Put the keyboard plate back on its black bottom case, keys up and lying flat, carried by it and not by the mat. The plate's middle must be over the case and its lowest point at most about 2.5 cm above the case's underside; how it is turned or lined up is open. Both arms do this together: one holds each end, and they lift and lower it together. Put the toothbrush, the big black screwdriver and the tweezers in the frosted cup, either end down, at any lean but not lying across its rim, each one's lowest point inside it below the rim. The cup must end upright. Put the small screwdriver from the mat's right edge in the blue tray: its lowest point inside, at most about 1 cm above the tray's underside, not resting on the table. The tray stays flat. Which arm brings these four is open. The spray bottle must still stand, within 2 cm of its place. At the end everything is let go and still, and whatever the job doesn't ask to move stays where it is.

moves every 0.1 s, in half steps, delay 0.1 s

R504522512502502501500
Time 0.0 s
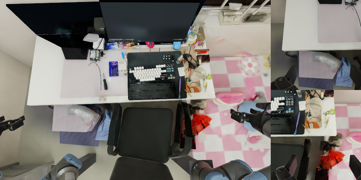C576 R625690272500589546600499503087 L357689263497588548600502502087

R505542524504504500500
R512582546506508500489
R513604557511512500489
R518624568511514500482
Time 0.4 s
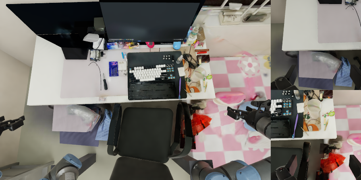C576 R627703279501587550600499499076 L357689263497588548600502502087

R518624568513516499492
R518626568513516499484
R518628568513516499491
R518628568513514499484
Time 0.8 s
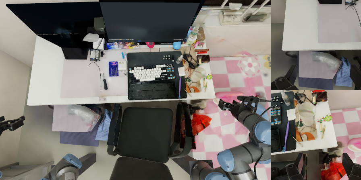C576 R629722290506583556600499491064 L357689263497588548600502502087

R518628568512514498491
R519628566513514499484
R518626568512516498491
R519628566512516498484
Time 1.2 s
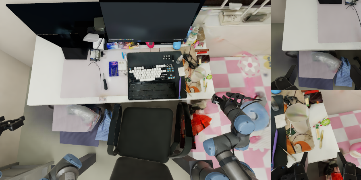C576 R632746303512578562598499482047 L357689263497588548600502502087

R519628566512514498492
R517626563512512498486
R518622561510512497493
R515596549508510497492
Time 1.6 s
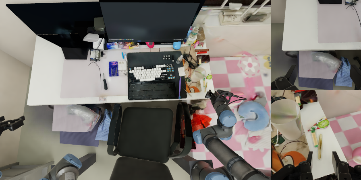C576 R635768314518573566596500473032 L357689263497588548600502502087

R512574535505506498500
R506536517
R503516508
hold
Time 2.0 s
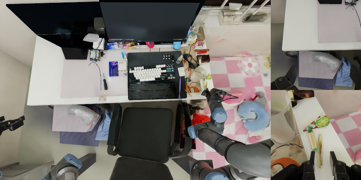C576 R637781320521571567595500470027 L357689263497588548600502502087

hold
R501518507
R500540515
R501552520
R501550518
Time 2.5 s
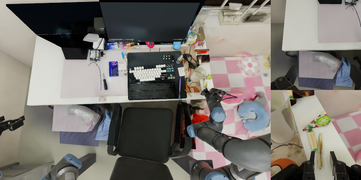C576 R637785322521571568595500470027 L357689263497588548600502502087

R503538514
R503532510
R503522508
R502518505
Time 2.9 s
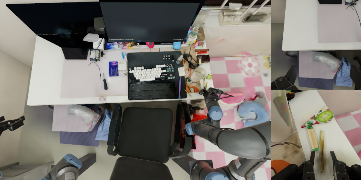C576 R637791324521571567595500470027 L357689263497588548600502502087

R502510505
R499504502
R500500500500502500473
R500500500500502500473
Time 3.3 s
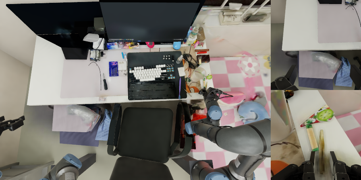C576 R637793325521571567595500470026 L357689263497588548600502502087

R500500500500500500476
R497500501500500500492
R497500501500500500492
R500500500500502500492
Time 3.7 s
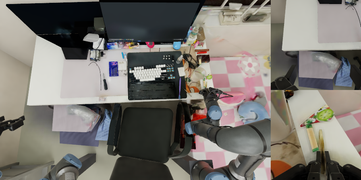C576 R637793325522571567595500469008 L357689263497588548600502502087

hold
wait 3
R500484500497498501492
R500470500
R500440500488492504492
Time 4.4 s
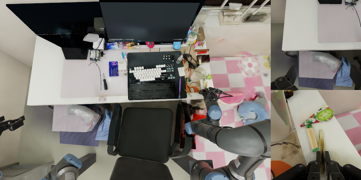C576 R637792325521571567595500470008 L357689263497588548600502502087

R503426499478488506492
R500400500461480510492
R497394501450474512492
R493388506442470511492
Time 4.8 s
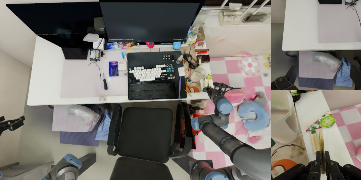C576 R636778325512583555598499479008 L357689263497588548600502502087

R494392509441468508492
R490400513438466503492
R487404516438466503492
R478416528438468498492
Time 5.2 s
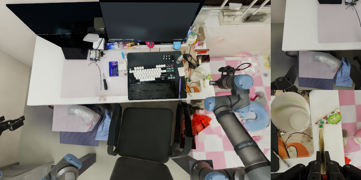C576 R634759326501598521600499500008 L357689263497588548600502502087

R475426535438468494492
R465448548444470490492
R457466558450472490492
R453496563466482493492
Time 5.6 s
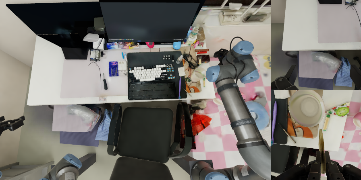C576 R629746333504599483598499520008 L357689263497588548600502502087

R452512565476488495492
R463526550490494498492
R471524540494496500492
R487516516
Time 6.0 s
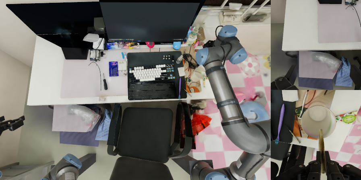C576 R621748344508595470596500527008 L357689263497588548600502502087

R492508510
R500504500
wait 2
R497524501
R497546501
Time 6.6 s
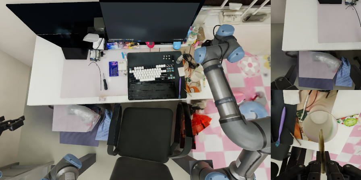C576 R620749345508595470596500528008 L357689263497588548600502502087

R498578499
R498596499
R498594499
R498582499
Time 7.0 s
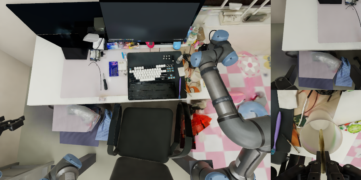C576 R620762346508595470596500528008 L357689263497588548600502502087

R498558499
R499548497
R498534499
R501528498
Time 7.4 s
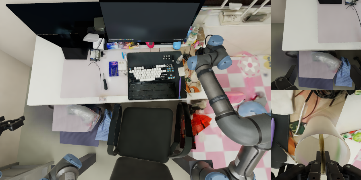C576 R620773346508595470596500528008 L357689263497588548600502502087

R500516500500502500514
R501508498500502500509
R500504500500502500509
hold
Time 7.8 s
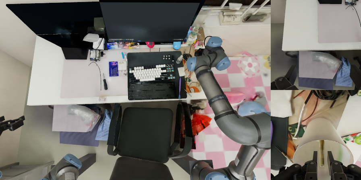C576 R619775346508595470596500527017 L357689263497588548600502502087

hold
hold
hold
hold
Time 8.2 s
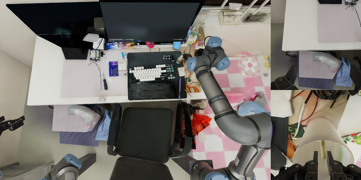C576 R619775346508595470596500527017 L357689263497588548600502502087

R501486498
R501472498
R500448496502498501500
R500432496506496500500
R491440468525486508500
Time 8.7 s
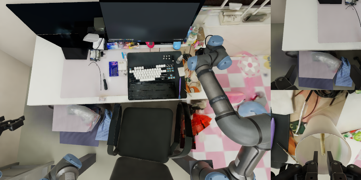C576 R619768345508595471596500528017 L357689263497588548600502502087

R482458443542478513500
R470484410561466525500
R466496404570462531500
R461520395573460538500
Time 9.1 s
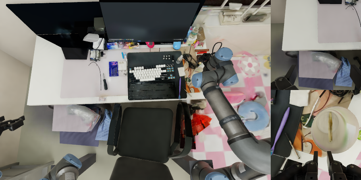C576 R615764332497600504590500544017 L357689263497588548600502502087

R459532399570460541500
R458554412561464542500
R461568426551468540500
R469568459533480526500
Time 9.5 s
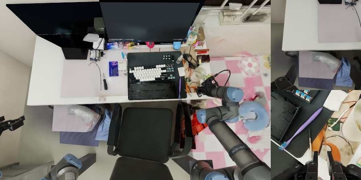C576 R607773316467586539577500564017 L357689263497588548600502502087

R482560482516490513500
R494532500
R496516498
hold
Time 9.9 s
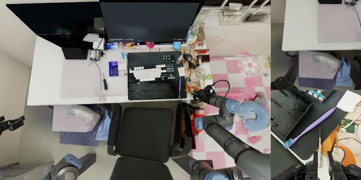C576 R605780314461581543574500567017 L357689263497588548600502502087

hold
R493520501
R488540504500502500500
R484554507
R486550507500504500500
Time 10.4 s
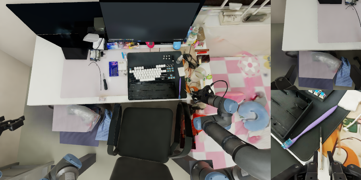C576 R604786315461581544575500566017 L357689263497588548600502502087

R490540509
R493530508
R495522507
R496516505
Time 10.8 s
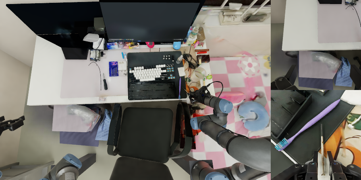C576 R602792316461581544575500566017 L357689263497588548600502502087

R497508503
hold
R498500499500500500483
R500500500500500500483
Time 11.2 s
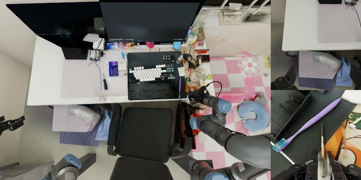C576 R602793316461581544575500566016 L357689263497588548600502502087

R500500500500500500485
hold
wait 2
R495478502
R490456503500502500496
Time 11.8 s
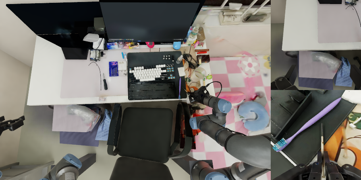C576 R602793316461581544575500566005 L357689263497588548600502502087

R453432515499508502496
R418426527499514502496
R378438539498518504496
R366452543498520504496
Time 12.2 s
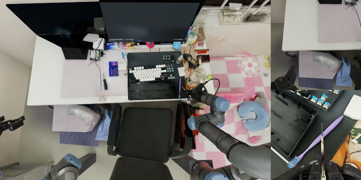C576 R592782319463581546579501561005 L357689263497588548600502502087

R356472545497520503496
R356478545497522503496
R356486545498522504496
R357490543498522504496
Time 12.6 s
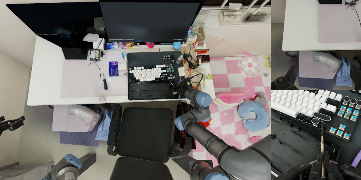C576 R563776328468581549587504549005 L357689263497588548600502502087

R354496544498520504496
R354498544498520504496
R354502544498520506496
R357502543498520504496
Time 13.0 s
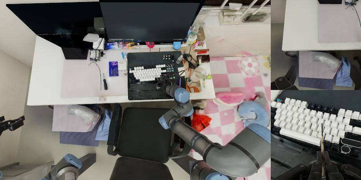C576 R540776335472581552592506539005 L357689263497588548600502502087

R356504545498520504496
R356506545498520504496
R356508545498518504496
R357510543498518504496
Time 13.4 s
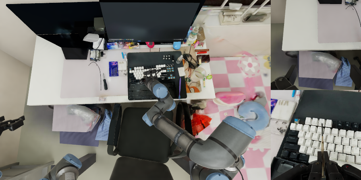C576 R514776344477581555596509527005 L357689263497588548600502502087

R355510542498518504496
R357512543498518504496
R356512545498518504496
R356514545500516504496
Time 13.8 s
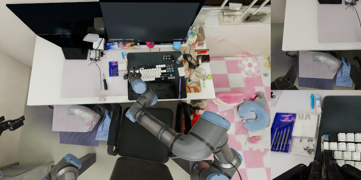C576 R484778353482581556598512515005 L357689263497588548600502502087

R360516542500514504496
R365518540501512503496
R394514532500508500496
R421512524500506500496
